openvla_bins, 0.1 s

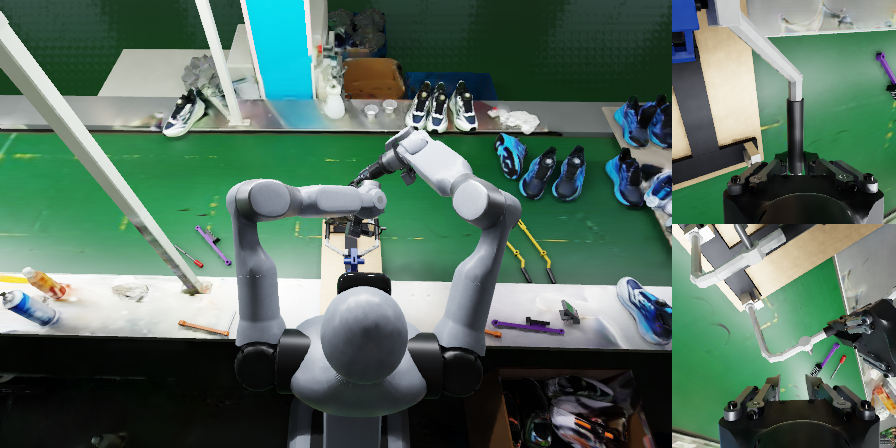R 38 -119 1293, -67 38 64, -39 56 -73, 29. L -28 -3 1322, -42 20 89, -89 -27 -36, 17. Camera 1330, -1 -54 -84

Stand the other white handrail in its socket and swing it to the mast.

128 128 128 128 128 128 82 129 128 128 128 127 127 0
